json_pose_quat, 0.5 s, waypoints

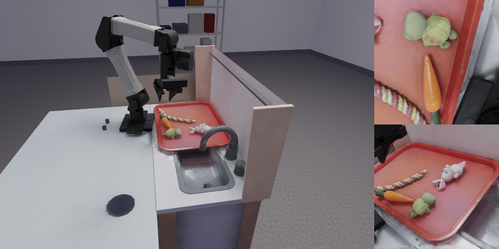R 129 -30 134, -6 -4 -100, -95 -30 6, 41. Camera 193 -913 524, 3 86 -51, 100 -4 0
{"arm": {"position": [0.129, -0.030, 0.134], "rotation": [0.032, 0.807, -0.589, -0.011], "gripper": 0.041}}

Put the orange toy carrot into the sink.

{"arm": {"position": [0.135, -0.036, 0.025], "rotation": [0.069, 0.835, -0.544, 0.050]}}
